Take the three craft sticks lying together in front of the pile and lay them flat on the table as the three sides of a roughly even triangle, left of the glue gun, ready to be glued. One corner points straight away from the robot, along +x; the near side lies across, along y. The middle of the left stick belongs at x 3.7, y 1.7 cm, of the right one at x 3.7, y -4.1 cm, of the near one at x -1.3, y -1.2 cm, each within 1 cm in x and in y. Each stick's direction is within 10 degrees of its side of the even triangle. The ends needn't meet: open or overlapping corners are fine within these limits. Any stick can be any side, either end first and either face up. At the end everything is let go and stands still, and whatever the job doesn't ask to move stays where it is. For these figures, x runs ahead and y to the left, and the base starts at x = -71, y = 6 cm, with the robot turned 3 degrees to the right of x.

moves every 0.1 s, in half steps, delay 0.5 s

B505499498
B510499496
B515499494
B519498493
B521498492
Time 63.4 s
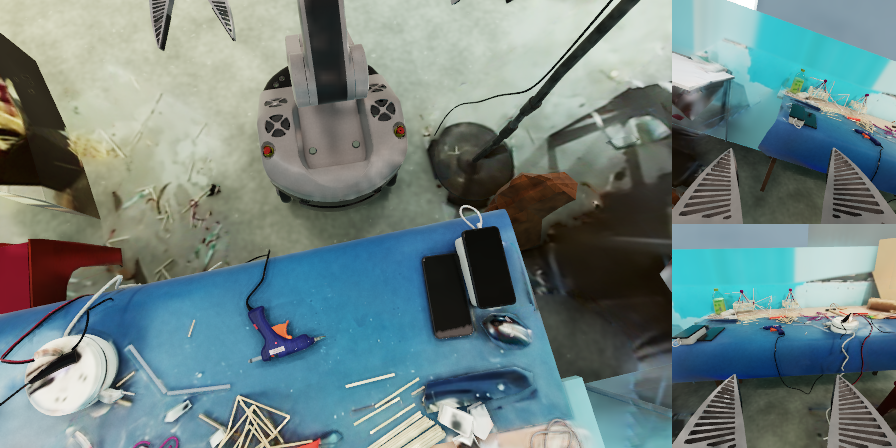C578 R437644368513538409401502486119e433597530 L568642388518537409409470470119e523598546 E500533

B522497492
B522497492
B522496492
B522496492
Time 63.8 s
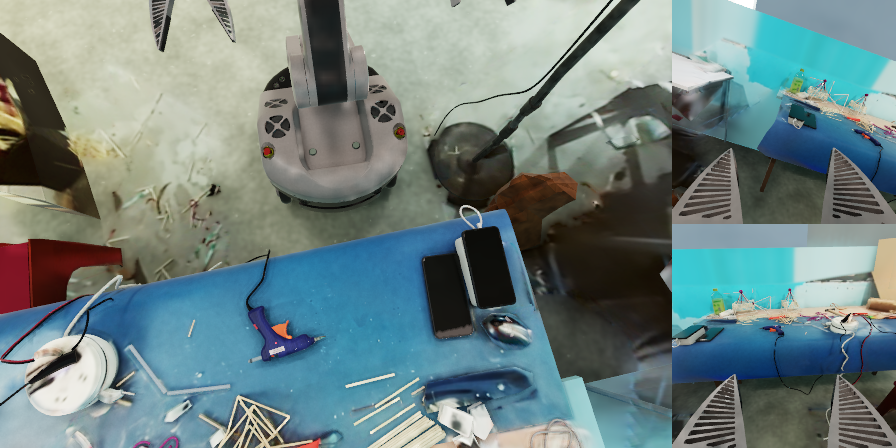C578 R437644366513538408401502487119e434597529 L568642386517537409409470471119e524598543 E500533

B522496492
B522496492
B522496492
B522496492
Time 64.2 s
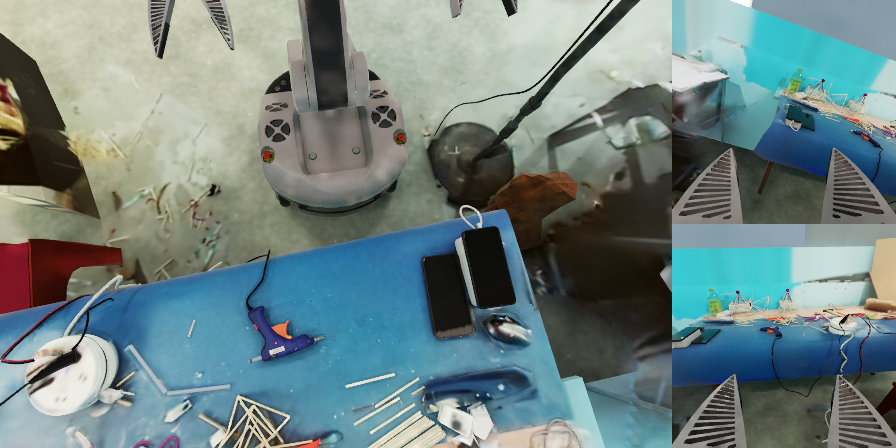C578 R436643363511538408401502488119e436598525 L568642381516537409409470472119e526598539 E500533

B522496491
B522496491
B522496491
B522497492
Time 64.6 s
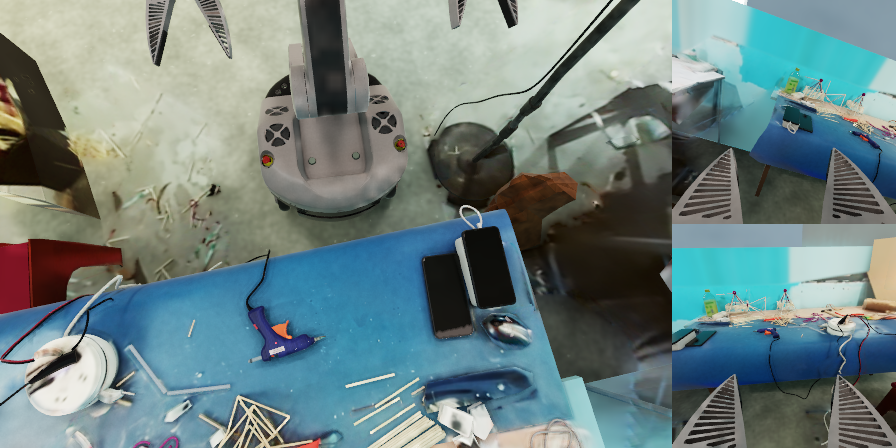C578 R435644358510538408401502490119e438598521 L568642374514537408408470474119e528598533 E500533

B522497492
B522497492
B522496492
B522496492
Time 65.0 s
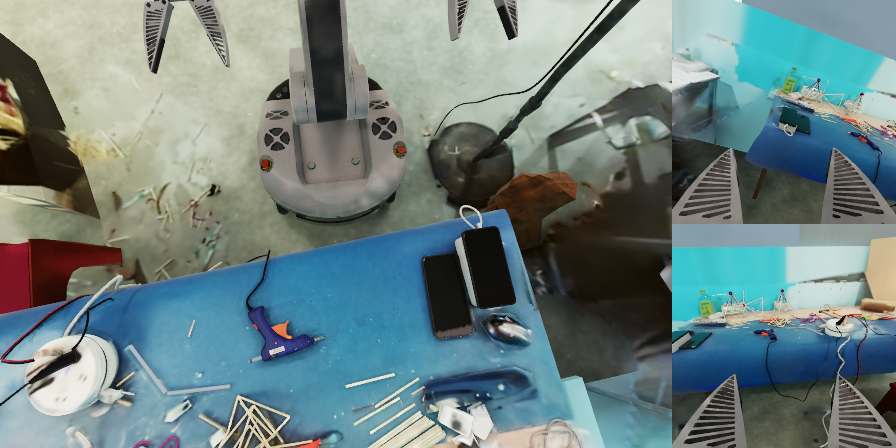C578 R435644354508538408400502492119e440598517 L567642368513537408408470475119e530598528 E500533

B522496492
B522496492
B522496492
B522496492
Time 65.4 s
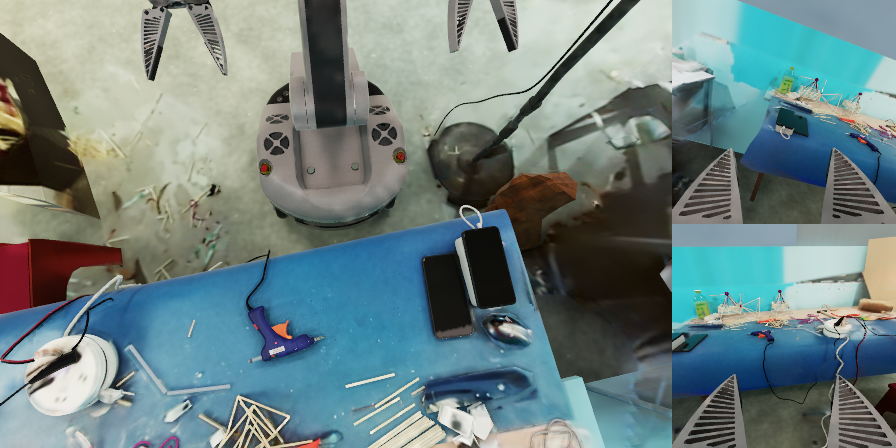C578 R434644351507538408400502493119e441598513 L566642362511537408407470476119e532598522 E500533

B522496492
B522496492
B522496491
B522497492
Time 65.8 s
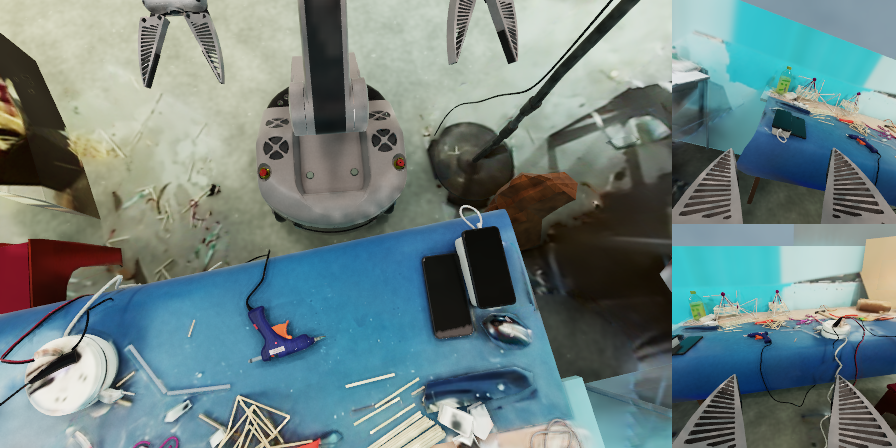C578 R433644346506538408400502495119e443598509 L565642356510537408407470478119e534598517 E500533

B522497492
B522497492
B522496492
B522496491
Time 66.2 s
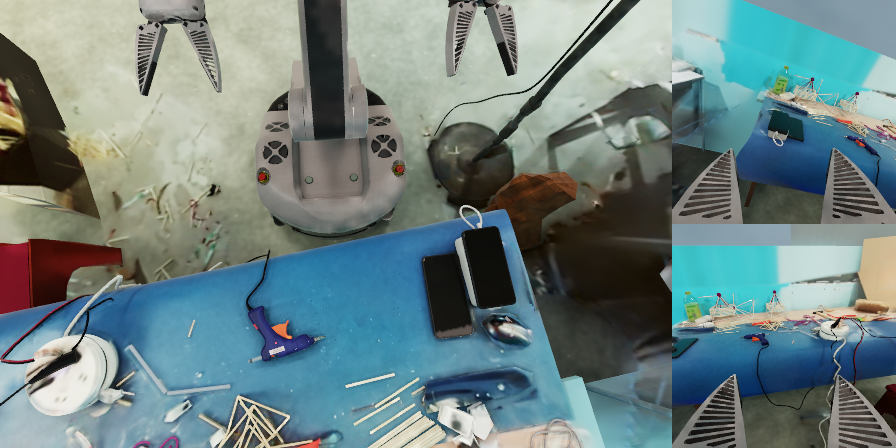C578 R431644343504538408400502496119e444598505 L564642350509537408407470479119e535598511 E500533

B522496491
B522496492
B522496492
B522496492
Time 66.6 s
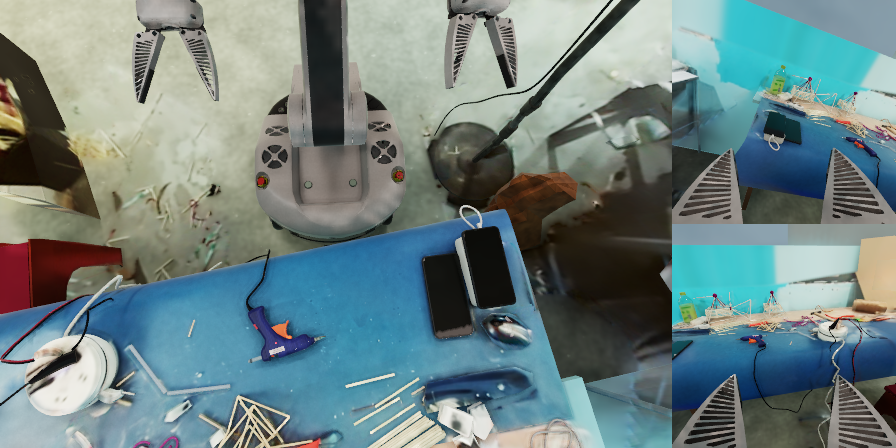C578 R430644339503538408400502498119e446598501 L563642344507537408406470481119e537598505 E500533

B522496492
B522497492
B522497492
B522497492
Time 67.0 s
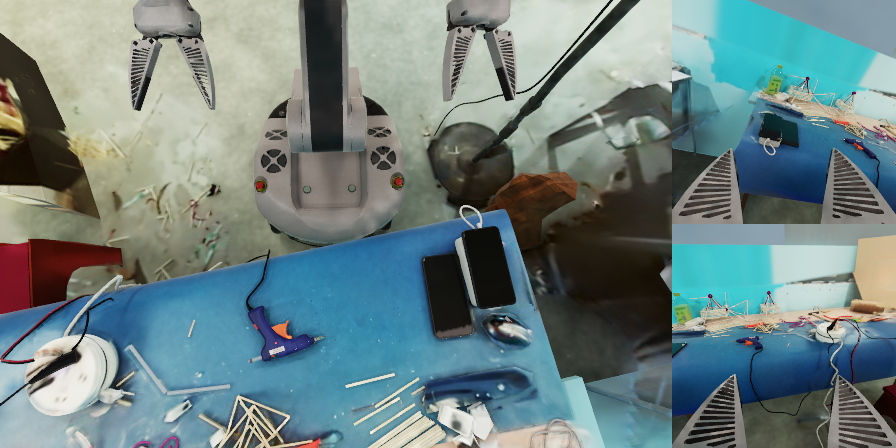C578 R429644334501538408400502500119e447598496 L562642337505537407406470483119e538598499 E500533

B522497492
B522496491
B522496492
B523496492
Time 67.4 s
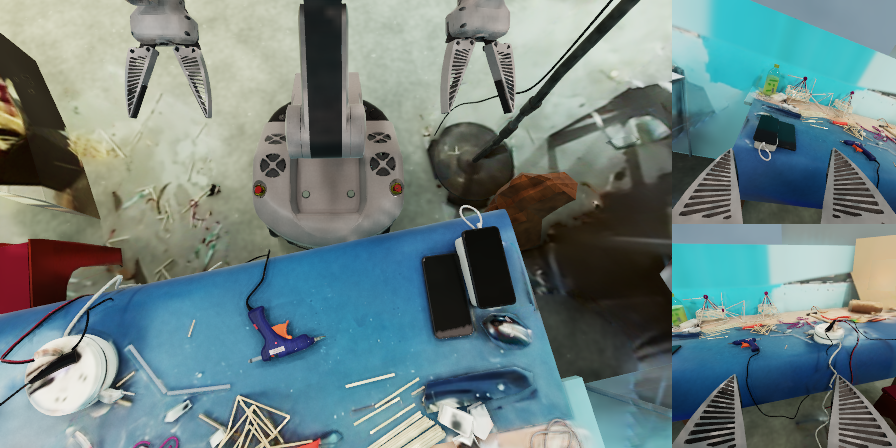C578 R428644331500538408400502501119e448598492 L561642332504537407406470484119e539598494 E500533

B523496492
B523496492
B522497492
B522497491
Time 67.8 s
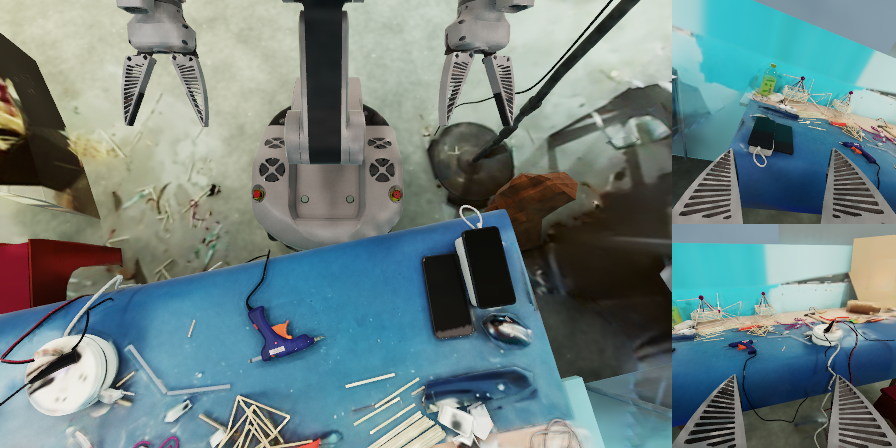C578 R427644327498538408400502503119e450598488 L560642326503537407406470485119e541598488 E500533

B522497491
B522496491
B522496492
B522496492
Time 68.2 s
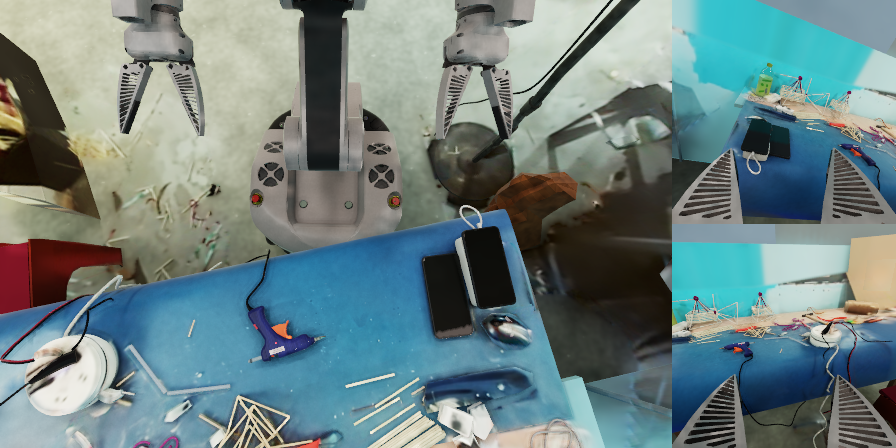C578 R425644323497538408400502504119e451598484 L558642320501537407405470487119e542598483 E500533

B522496492
B523497492
B523497492
B523497492
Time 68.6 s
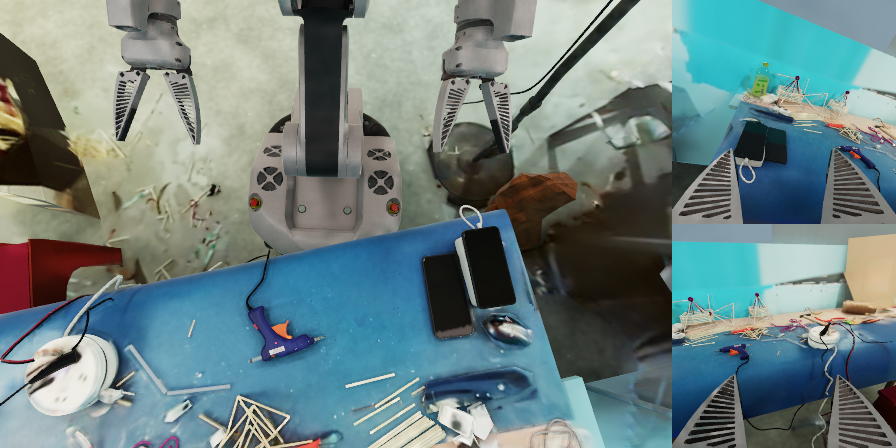C578 R424644319495538408400502506119e452598479 L557642314500537407405470488119e543598477 E500533

B522497492
B522496492
B522496492
B522496492
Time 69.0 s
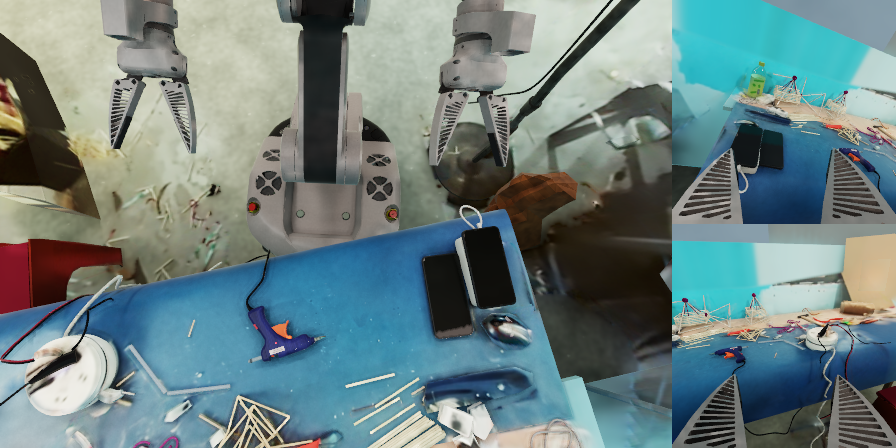C578 R422644315494538408400502508119e453598475 L555642307498537407405470490119e544598470 E500533

B522496492
B522497491
B523497491
B523497492
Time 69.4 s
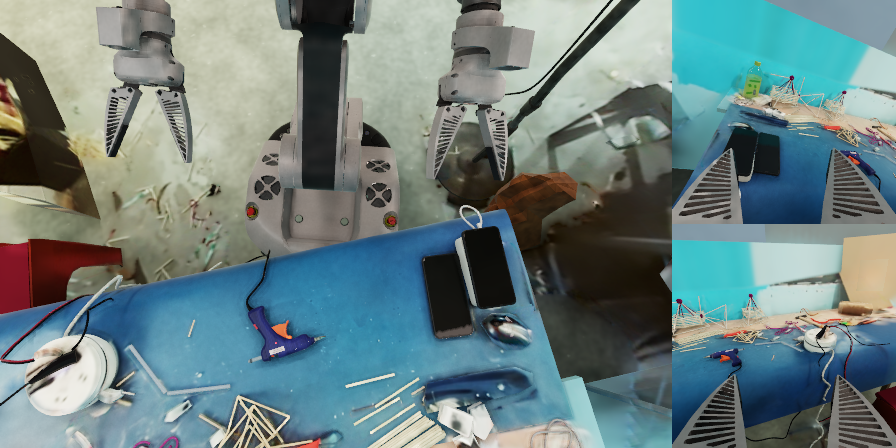C578 R420644311492538408400502509119e454598470 L553642301497537407405470492119e545598465 E500533

B523497492
B523497492
B522496492
B522496492
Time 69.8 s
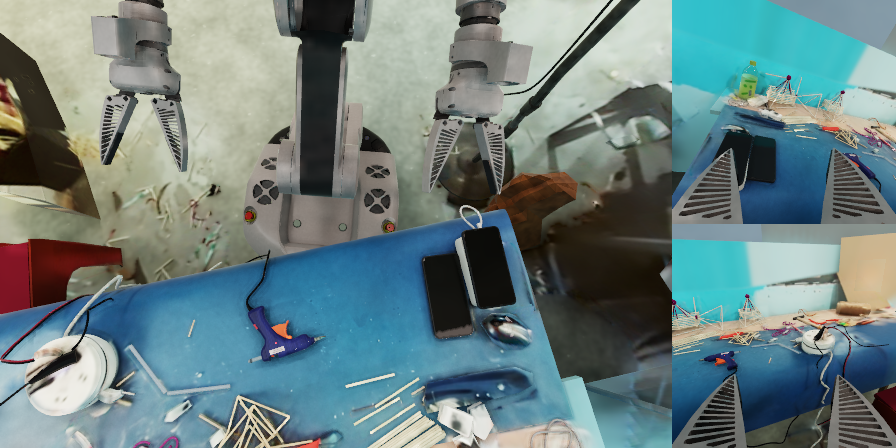C578 R418644307491538408401502511119e455598466 L551642295495537407405470493119e545598459 E500533

B522496492
B522497492
B522497492
B522497492
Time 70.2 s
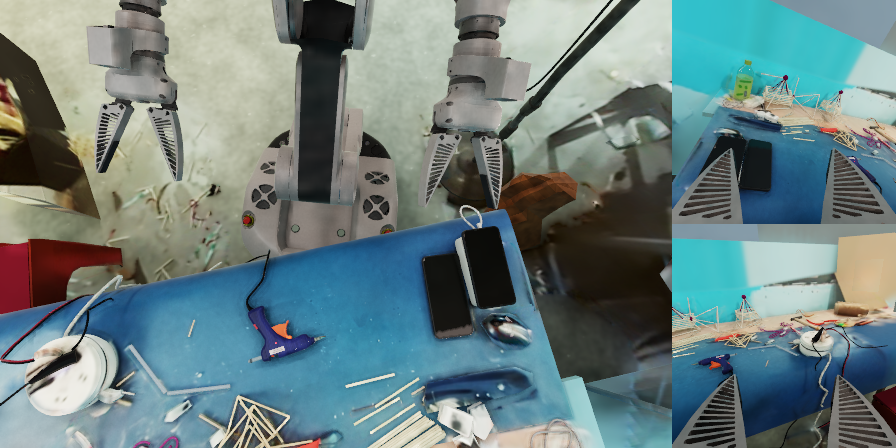C578 R417644304489538408401502513119e456598462 L549642289494537407405470495119e546598453 E500533

B523497492
B523497491
B523496491
B523496491
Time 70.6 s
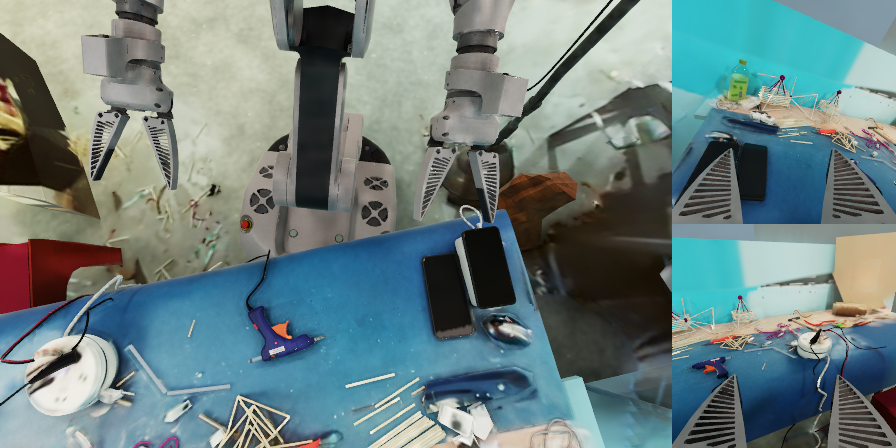C578 R415644300488538408401502514119e456598457 L547642284492537408405470496119e547598447 E500533

B522496492
B522497492
B522497492
B522497492
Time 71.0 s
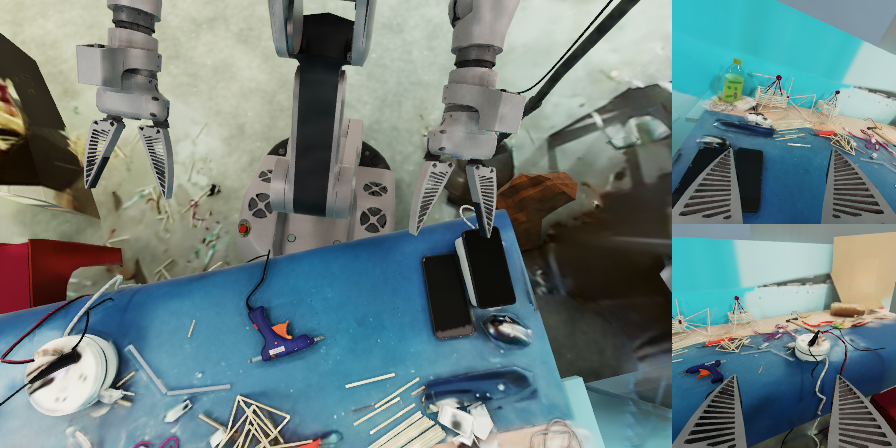C578 R413644296486538409401502516119e457598453 L545642278491537408405470498119e547598442 E500533

B523497492
B518497494
B513498497
B508498498
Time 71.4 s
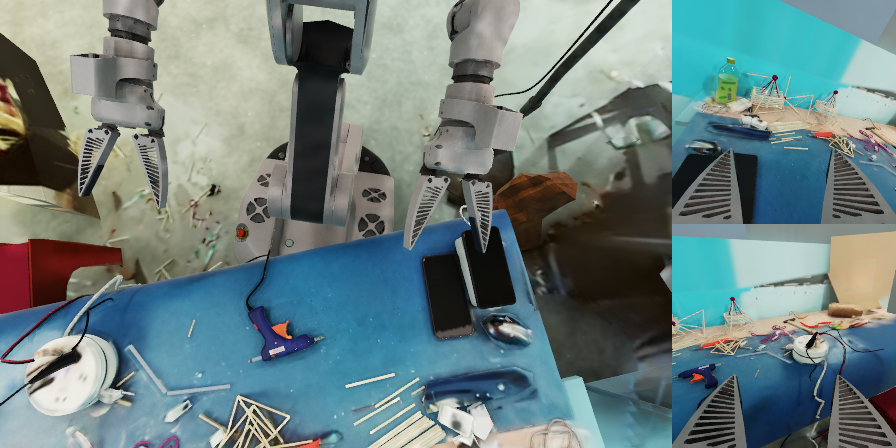C578 R411644293485538409401502517119e457598449 L543642273489537408405470499119e547598436 E500533

hold
hold
hold
hold
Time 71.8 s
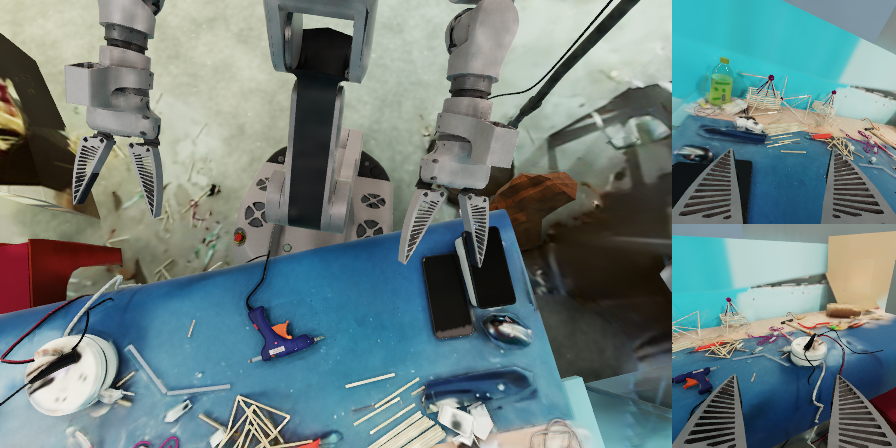C578 R409644289484538409402502518119e458598445 L541642267488537408405470500119e548598431 E500533

L497504484503510495460
L492508467505520491460
L478504443502528489460e589602414
L476506427502530488460e605610385
L480508439502524489460
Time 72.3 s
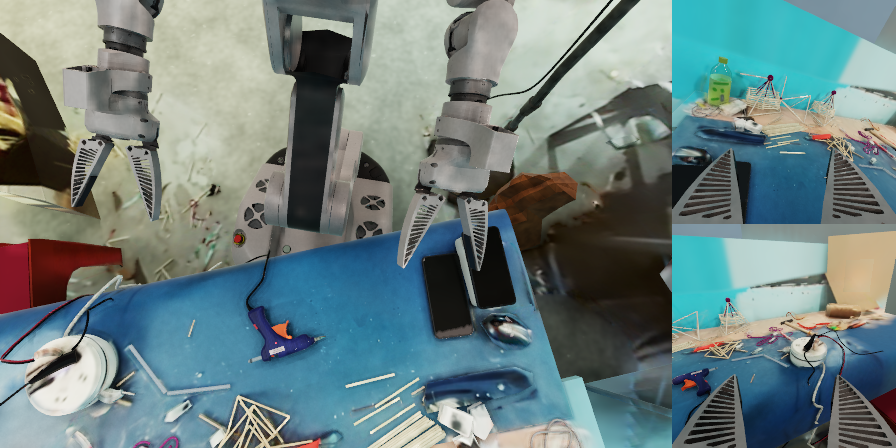C578 R409644289483538409402502519119e458598444 L540642266488537408405470501119e550601428 E500533

L480506439503524491484
L479514433504526489500
L482512430504524489500
L483512432502524489500e584512383
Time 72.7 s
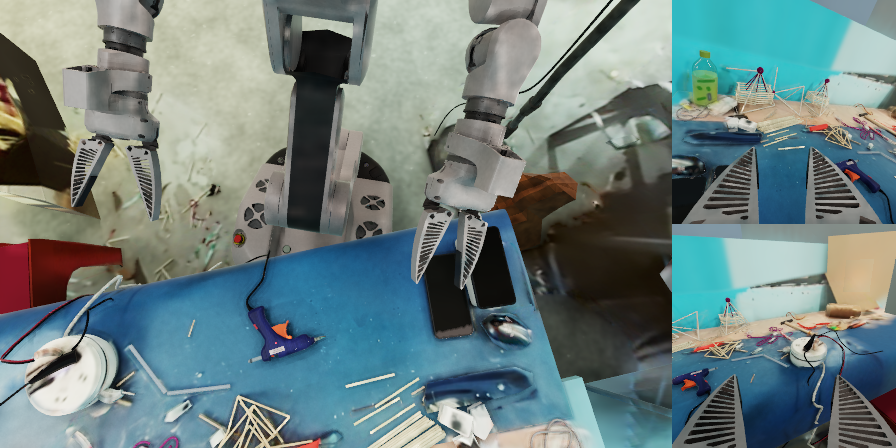C578 R409644289483538409402502519119e458598444 L540646258477544413404478515042e560614416 E500533

L485516432504526489500e590492384
L491520433504524487500
L485520436504524487500
L485524434504526487500
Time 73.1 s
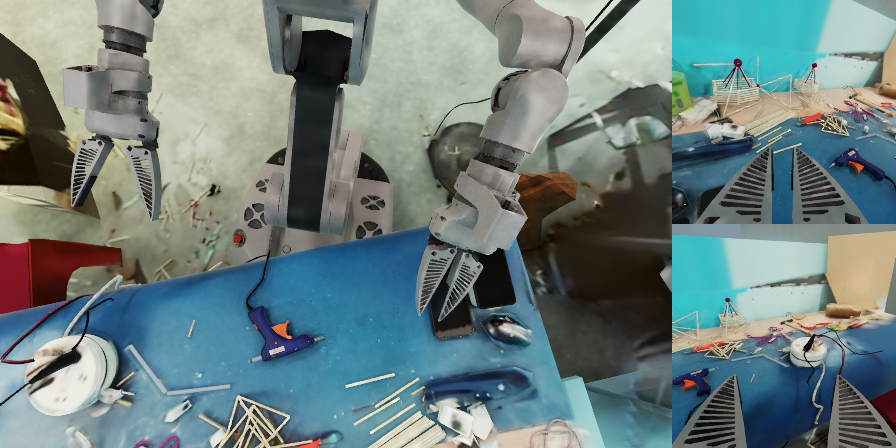C578 R409644289483538409402502519119e458598444 L537649248468548418405483527025e574625396 E500533

L493522434504524487500
L497522432504522487500
L495524432504524487500e546436397
L497520434502522488500e538434402
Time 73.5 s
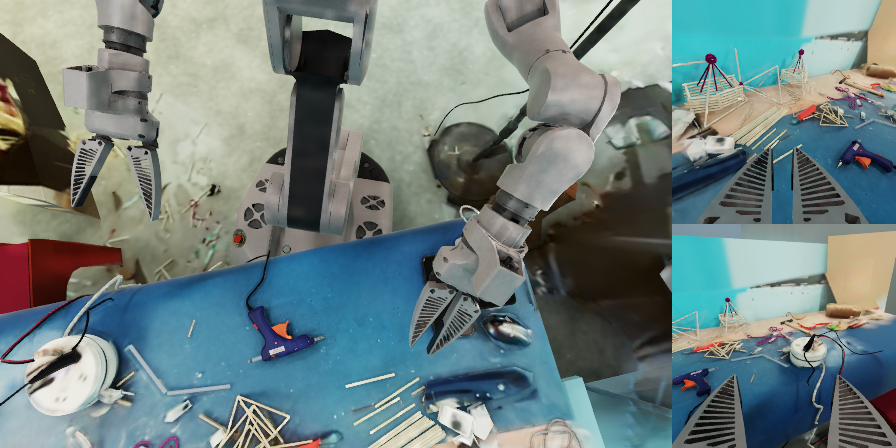C578 R409644289483538409402502519119e458598444 L533655234457555428411489545025e590624371 E500533

L497522434502522488500
L493526434502524488500
L503520431500522488500
L504514439500522490500
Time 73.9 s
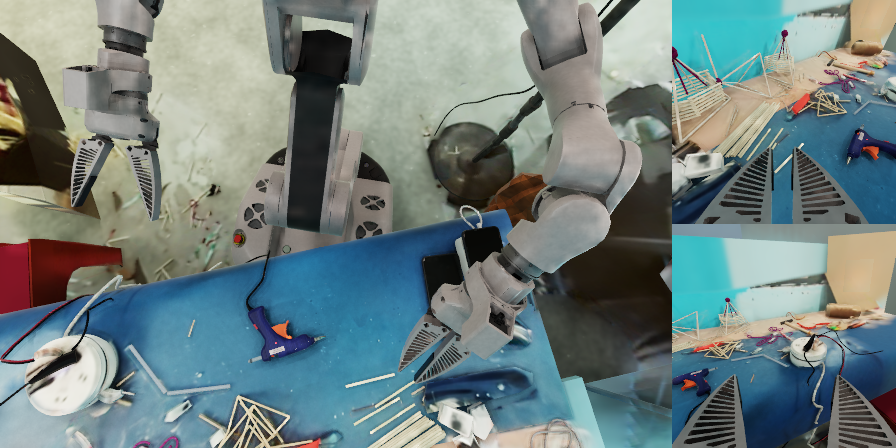C578 R409644289483538409402502519119e458598444 L530661223451561438419493558025e598617353 E500533

L503510447502522489500
L502504453500518490500
L502492461497512494500
L499496472499510496500
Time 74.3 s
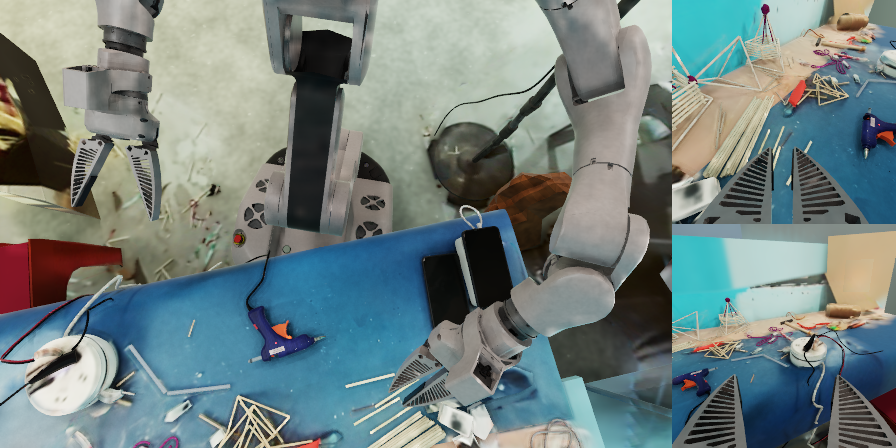C578 R409644289483538409402502519119e458598444 L527670213446567450429496571025e602606334 E500533

L499506480501512496500
L497504480501510496500
L497500482499508496500
L496500487500508498500
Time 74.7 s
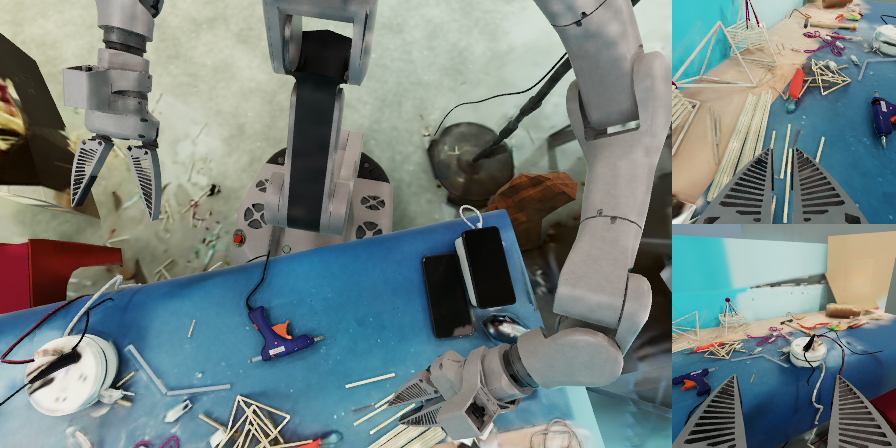C578 R409644289483538409402502519119e458598444 L527674205444573459440499580025e600598319 E500533

L497502492500506498500
L497502492
L495506495
L495510495
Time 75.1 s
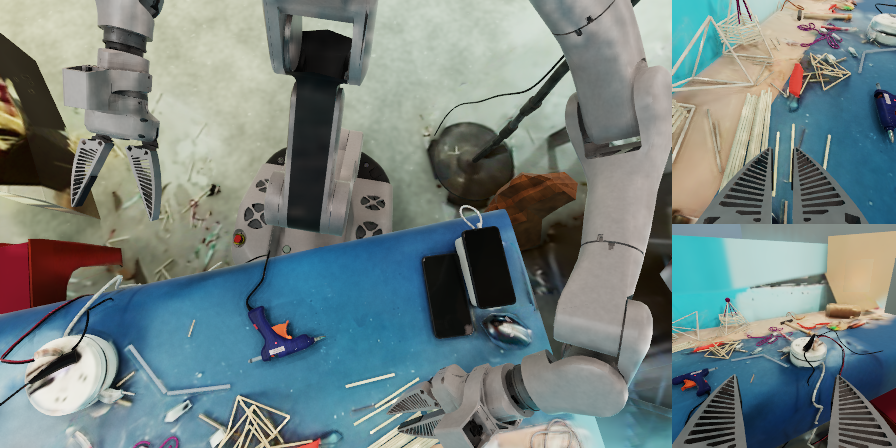C578 R409644289483538409402502519119e458598444 L527676202444575464446500584025e597596312 E500533

L497506496
hold
hold
L496502503
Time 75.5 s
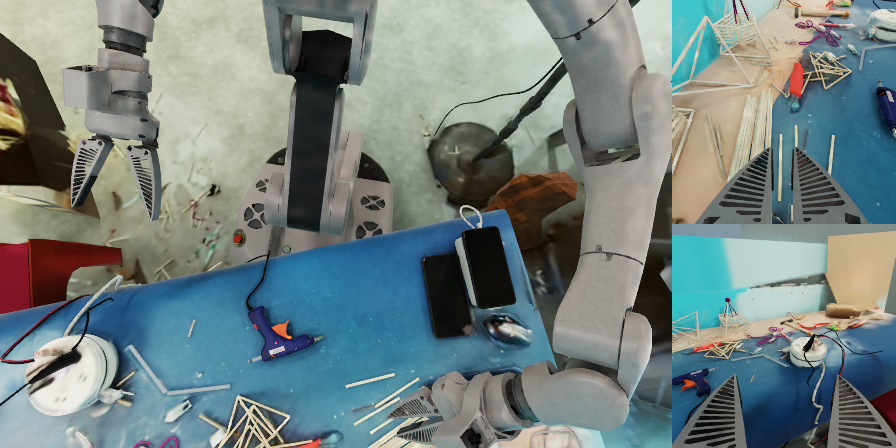C578 R409644289483538409402502519119e458598444 L527677200444576466448501585025e595595309 E500533

L496502503
hold
hold
hold
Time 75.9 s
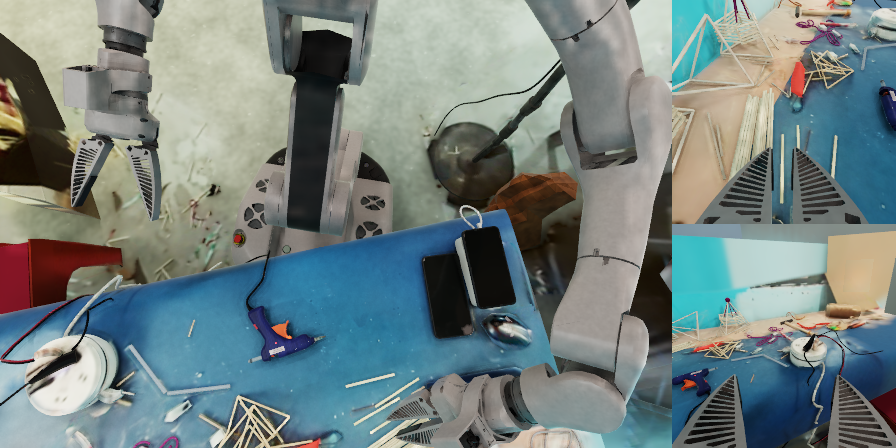C578 R409644289483538409402502519119e458598444 L526678199444576466448500586025e594595309 E500533

hold
L500500500500500500487
L500500500500500500487
L500500500500500500494
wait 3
L498504498
L497510496
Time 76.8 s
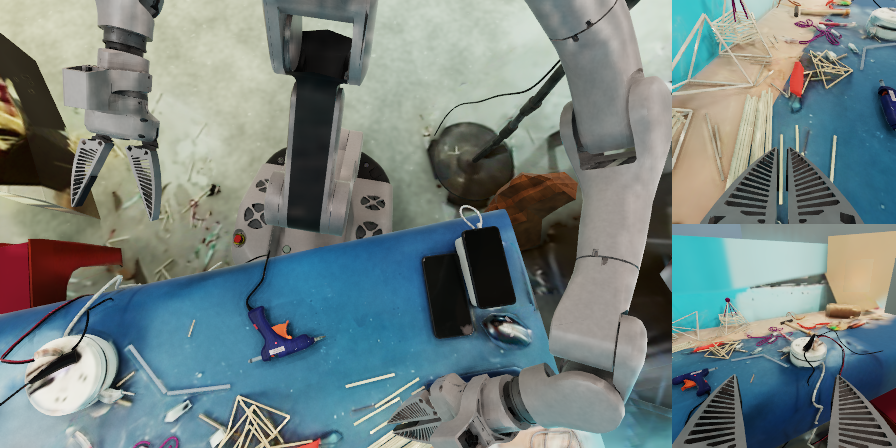C578 R409644289483538409402502519119e458598444 L526678199444576466449500586011e594595309 E500533

L497516494
L499518494
L499510496
L501508496
L501510496
L501510496
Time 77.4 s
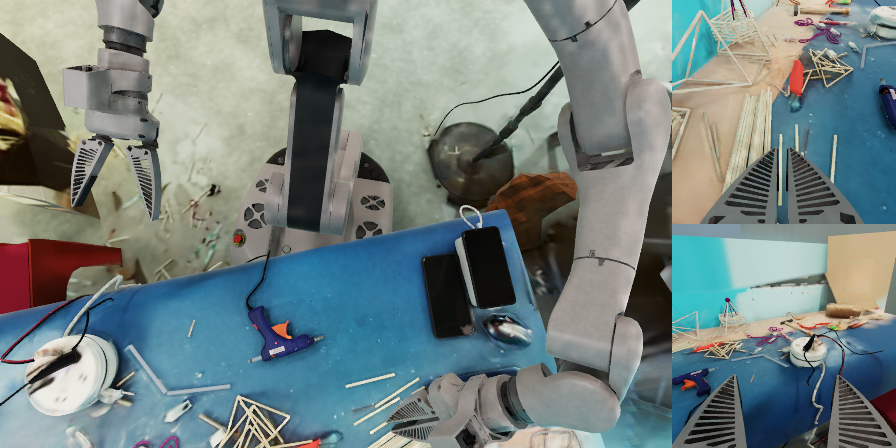C578 R409644289483538409402502519119e458598444 L526680199444576466449500586011e594596308 E500533

L501510496
L504510497
L504506497
L504508497
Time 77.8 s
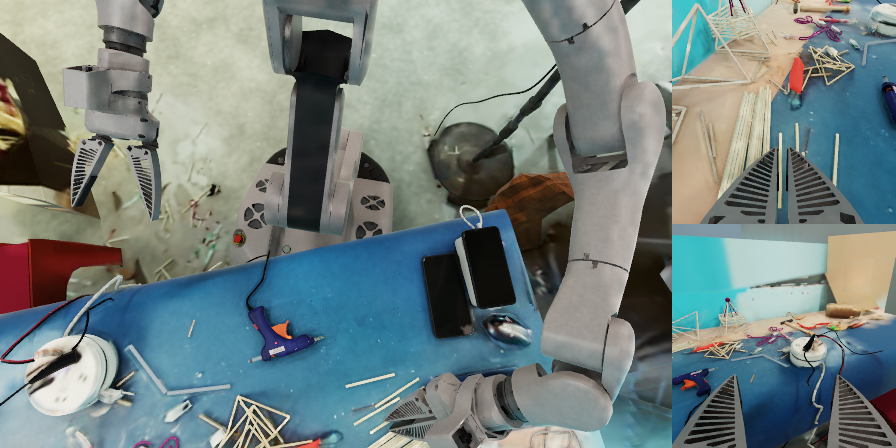C578 R409644289483538409402502519119e458598444 L525682199444576467449500586011e593597308 E500533

L504510497
L502510500
L502506498
L504506499
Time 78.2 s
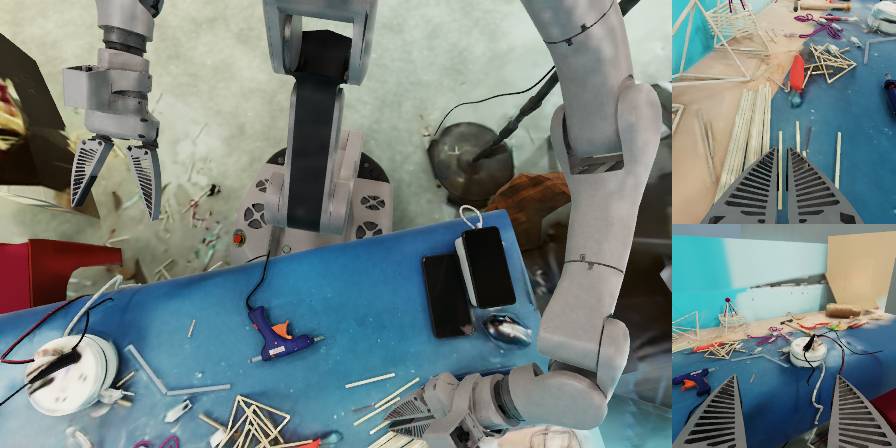C578 R409644289483538409402502519119e458598444 L525683199444576467449500586011e592597308 E500533

L504504499
L504502497
L504502497
L504502497
